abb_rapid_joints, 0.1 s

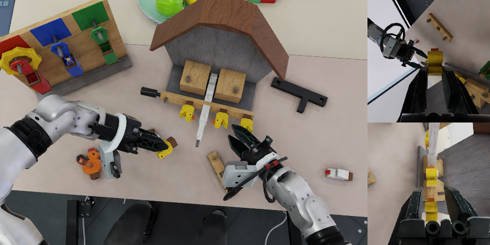R joints -11 -79 22 -16 0 -16 8, 299 -142 103, 70 61 -38, 53 -8 84, 28. L joints -115 59 -114 9 45 -49 33, 260 5 142, -11 -82 -56, 45 46 -77, 18. Camera 141 -49 820, 24 2 -97, 7 -100 0
T_ROB_R: MoveAbsJ [-11.2,-79.3,21.8,-15.6,0.1,-15.7,8.2], vmax, fine, tool0;
T_ROB_R: g_MoveTo 28.4;
T_ROB_L: MoveAbsJ [-114.7,58.7,-113.9,8.8,44.8,-49.1,33.3], vmax, fine, tool0;
T_ROB_L: g_MoveTo 17.6;

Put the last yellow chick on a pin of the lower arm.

T_ROB_R: g_MoveTo 28.3;
T_ROB_L: MoveAbsJ [-112.5,59.5,-115.7,12.9,34.2,-51.4,31.0], vmax, fine, tool0;
T_ROB_L: g_MoveTo 0.0;
